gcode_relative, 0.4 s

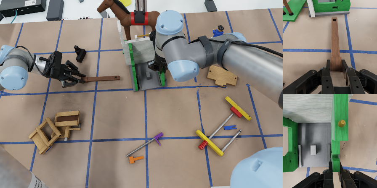R 590 -84 100, 10 1 -100, 15 -99 0, 13. L 599 293 40, 2 -70 -71, -100 -4 0, 26. Camera 175 -20 791, 40 4 -91, -2 -100 -5

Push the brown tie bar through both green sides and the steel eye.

T1 G91 G1 X-1.0 Y2.3 Z0.0 A0.0 B0.1 C-0.8 S0.0
T2 G91 G1 X0.0 Y0.0 Z0.0 A0.0 B0.0 C0.0 S0.4
